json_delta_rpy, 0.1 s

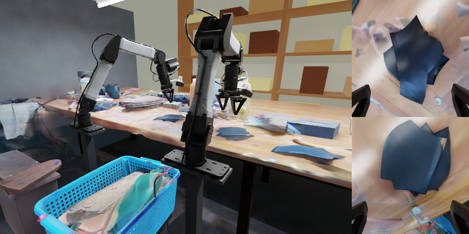R 353 -285 115, 0 -2 -100, -60 -80 1, 98. L 400 85 120, 17 -19 -97, -75 -67 0, 98. Camera -457 -561 316, 78 55 -28, 58 -82 -1

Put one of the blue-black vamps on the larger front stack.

{"right": {"position": {"x": -5.2, "y": 2.7, "z": -13.3}, "rotation": {"roll": -0.5, "pitch": 0.3, "yaw": -0.6}}, "left": {"position": {"x": -5.3, "y": 4.0, "z": -13.9}, "rotation": {"roll": 0.7, "pitch": -0.3, "yaw": 0.0}}}
